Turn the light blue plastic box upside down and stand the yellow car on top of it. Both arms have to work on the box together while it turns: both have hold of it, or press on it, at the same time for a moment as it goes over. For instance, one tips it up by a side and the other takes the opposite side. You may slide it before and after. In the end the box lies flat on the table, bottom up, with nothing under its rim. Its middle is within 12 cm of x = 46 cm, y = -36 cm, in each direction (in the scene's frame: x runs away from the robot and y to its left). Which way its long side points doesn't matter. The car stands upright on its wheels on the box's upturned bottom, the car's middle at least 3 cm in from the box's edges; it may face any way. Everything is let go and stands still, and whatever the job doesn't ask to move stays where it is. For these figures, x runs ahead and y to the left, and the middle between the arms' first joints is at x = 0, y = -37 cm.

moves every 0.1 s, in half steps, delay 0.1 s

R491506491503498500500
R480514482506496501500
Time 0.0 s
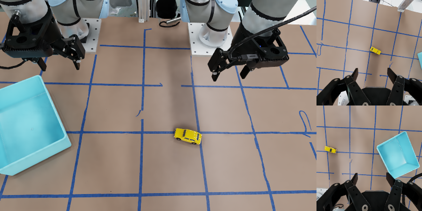C560 R442617343502600498400502493087 L557617339496600492402494483088

R452532456512490504500
R425548433519484506500
R396566409527478508491
R378578393533474508491
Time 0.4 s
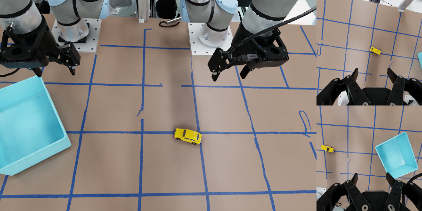C560 R437620338501600502401501489087 L557617339496600492402494483088

R365586382536472509487
R359592377537470508487
R356594374539470509491
R354596373539470509491
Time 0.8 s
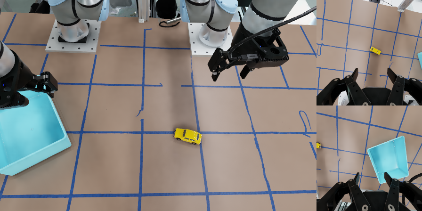C560 R422630325496599517402500478076 L557617339496600492402494483088

R353596372539470509490
R353596372539470509491
R354600373539470509491
R355602375539470509491
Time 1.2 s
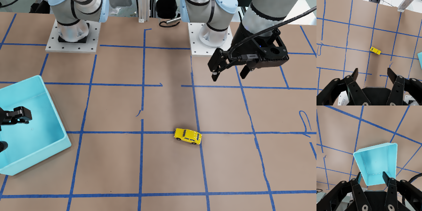C560 R405641310489594531406501466067 L557617339496600492402494483088

R361608383539470509492
R366614391536470509492
R388612415533474508493
R409610437529476506494
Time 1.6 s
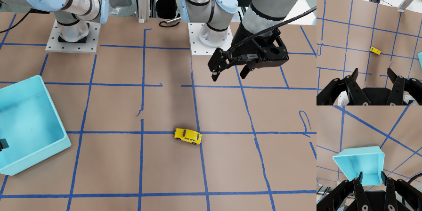C560 R388653295481588544411503455059 L557617339496600492402494483088

R438588461521482505500
R461568479515488504500
R477544492510492503500
R488526496506496501500
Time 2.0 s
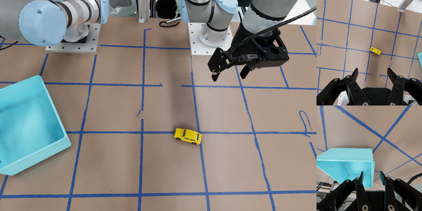C560 R379664289475583550415506448054 L557617339496600492402494483088

R492514499
R496508498
R497504500
hold
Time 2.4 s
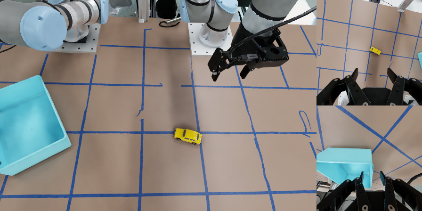C560 R378667289474582552415507447054 L557617339496600492402494483088

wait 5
R499510506
R495522511
R492540520
R488550528
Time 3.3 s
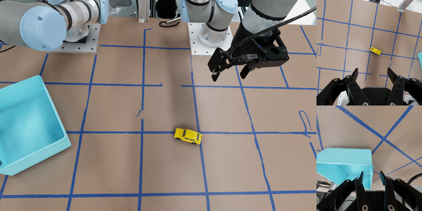C560 R378669289474581552415507447054 L557617339496600492402494483088

R486554529
R486552529
R490542524
R491532519
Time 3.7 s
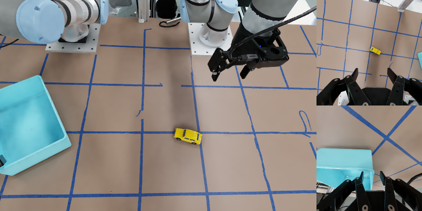C560 R376676293474581552415507447054 L557617339496600492402494483088

R494518512498500501460
R496506508498500501460
R498500504498500501460
hold
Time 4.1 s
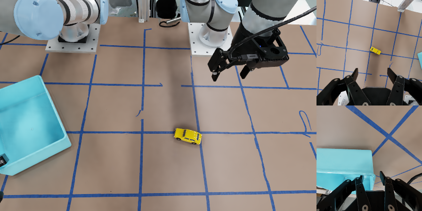C560 R376678294474582552415507447046 L557617339496600492402494483088

R500496500500500500461
R500496500500500500476
R500496500500500500486
R500496500500500500486
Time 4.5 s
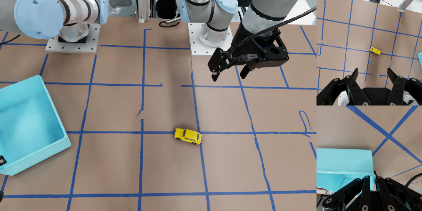C560 R376678295474582552415507447010 L557617339496600492402494483088

R500496500500500500493
R500498500500500500493
R502498499500500500493
hold
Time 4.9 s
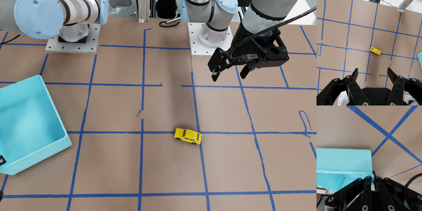C560 R376678295474581552415507447007 L557617339496600492402494483088

hold
R506502505500504500493 L488508496503500500500
R513502511 L475514496506502501500
R531502527500512500493 L439536490516504501495
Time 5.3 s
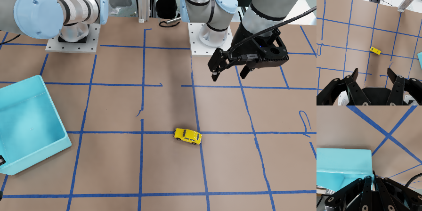C560 R376678295474582552415506447007 L557617339496600492402494483088

R548500540500516500493 L407554483524506503495
R573500558500524500493 L372574478531508502490
R593500576500532500493 L348588473537510503490
R610500589500536500493 L333598472540512504489
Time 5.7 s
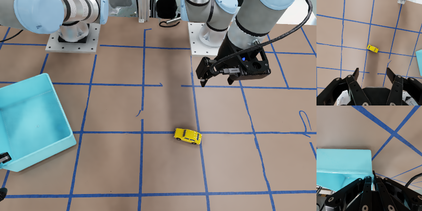C560 R381677299477582553412506453007 L548623338495600501401495484083

R619500599500540500493 L324604470542512504491
R625500603500542500493 L319606469543512506490
R627500606500544500493 L317608470545512505491
R628502608500544500493 L315608472545512505490
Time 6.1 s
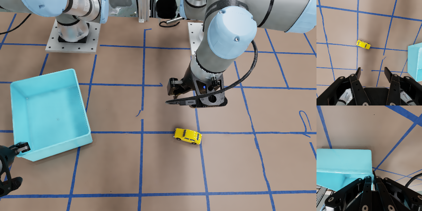C560 R394677310486582556406506467007 L527635334493598518401495488073

R630502607500544500493 L315608472545512505490
R622504602500542500493 L315608472545512505490
R614504595500538500493 L317608470545512505490
R592504577500532500493 L323604471542512504490
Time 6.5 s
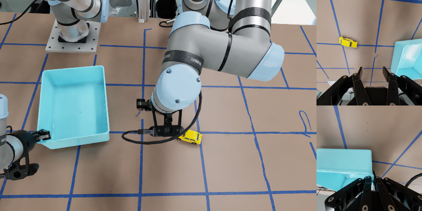C560 R409677322497582557401506485007 L505648330493593537400495493064

R572504559500524500493 L331600473540512504491
R548504540502516499493 L363582480532510504493
R529504524502510499493 L391566484527508503495
R516504513 L428544492518506502500
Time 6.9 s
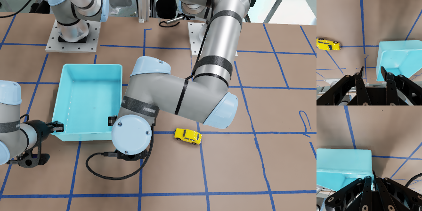C560 R419677330503582557400506496007 L486659326493585552400494496055

R509504509 L456528497510504500500
R506502505 L476516500
R503502505 L488508501
L493504500
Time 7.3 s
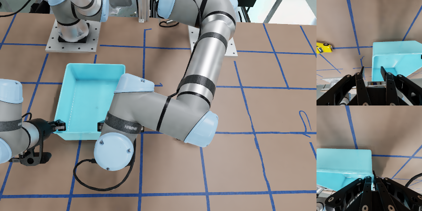C560 R420677331504581558400507498007 L479663325494582557400494498054

L496502501
hold
hold
hold
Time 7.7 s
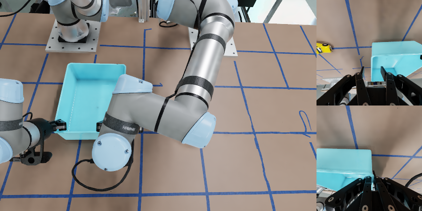C560 R420678331504581558400507498007 L478664325494582557400494498054

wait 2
L501514504
L500526510500498500500
L499550523
L498564531
L495568535
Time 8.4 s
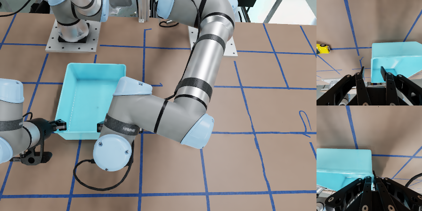C560 R420678331504581558400507498007 L478667327494582557400494498054

L497568537
L496554530
L497540524
L499524516500498500460
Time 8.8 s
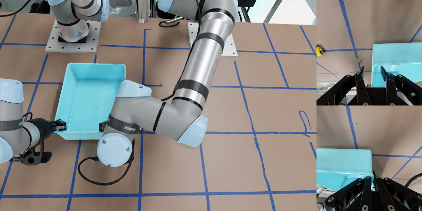C560 R420678331504581558400507498007 L478676331494582557400494497054

L500510510500498500460
L501502504500498500460
hold
L501496502498500501460
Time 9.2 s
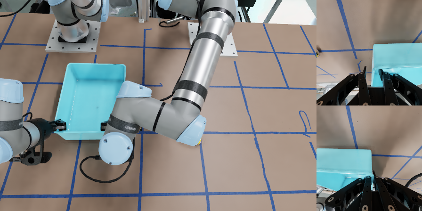C560 R420678331504581558400507498007 L477678332493582557400494497032

L500496500498500501476
L500496500498500501486
L500498500500500500486
L502498499500500500492
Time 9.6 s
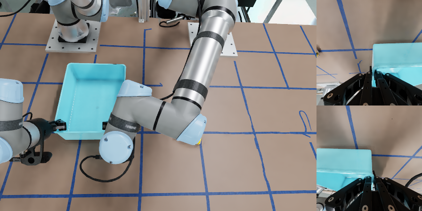C560 R420678331504581558400507498007 L477677332493582557400494497008

L502500499500500500492
L500500500500500500492
R499490498496500501493 L502488499496500501492
R499478498490500500493 L502478499490500500492
R500444497476500500493 L500444497476500500492
R500412497460500499493 L500414497462500498492
R500374493446500499493 L501376494446500497492
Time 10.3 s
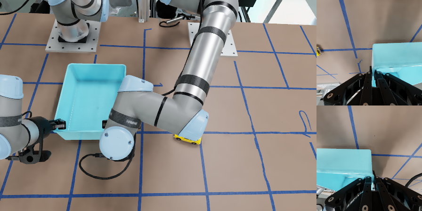C560 R420674331505585553400507498007 L478673332493585552400493497008

R500346490433500499493 L501348492434500497492
R508332484424500497493 L510334486426500496492
R517326478420500498493 L518326480422500497492
R528334470417500497493 L530336474419500496492
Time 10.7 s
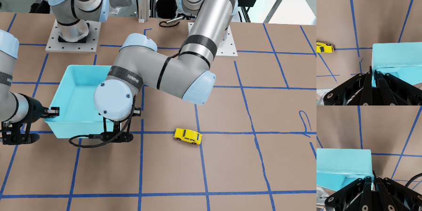C560 R421659329505595531400507496007 L478658331494595530400494499008

R539346465416500499493 L540346467417500497492
R552366459416500499493 L553368460417500497492
R562382453416500499493 L564384455416500499492
R572404449416500499493 L575406450416498499492
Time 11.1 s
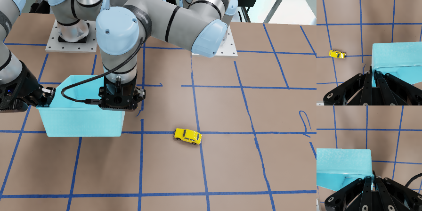C560 R425640325506600497400506494007 L482639327495600497400495501008

R579418446417500497493 L579420446414498497492
R584438445417500497493 L585440444416498496492
R588452445416500496493 L590454444416498496492
R591470445416500496493 L593474444416498496492
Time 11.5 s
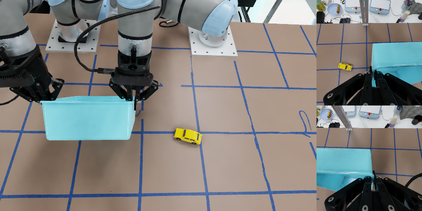C560 R435630317507591459400504492007 L492629319496591458400497502008

R592484447416500496493 L594488446417500497492
R592488450416500496493 L593492448417500497492
R590488454416500496493 L591492452417500497492
R582492471416500496493 L585492471417498497492
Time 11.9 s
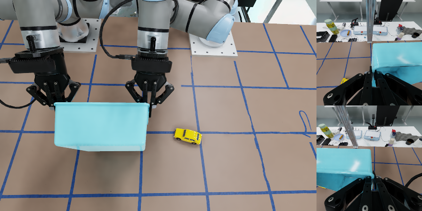C560 R445628311508574434400503491007 L502627313497574433400498503008

R575494488416500496493 L578494489416498496492
R565510533416500496493 L568514533416498496492
R555526571417500497493 L559530569416498496492
R540548611417500497493 L544554611417500497492
